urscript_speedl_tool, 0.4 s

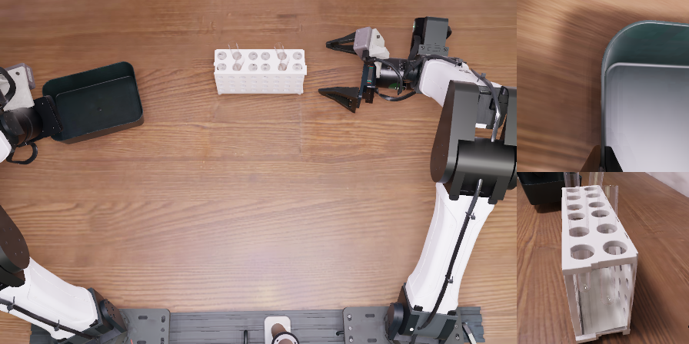R 125 820 425, -97 16 18, 19 1 98, 96. L -407 854 343, 2 87 50, 95 -18 27, 1. Camera 906, -1 97 26, 100 1 0

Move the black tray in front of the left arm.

speedl(in_tool([-0.011, 0.003, 0.054, 0.08, 0.00, -0.02]), a=5) # right
rq_move(31) # right
speedl(in_tool([-0.016, -0.005, 0.024, 0.00, -0.01, 0.00]), a=5) # left
rq_move(255) # left
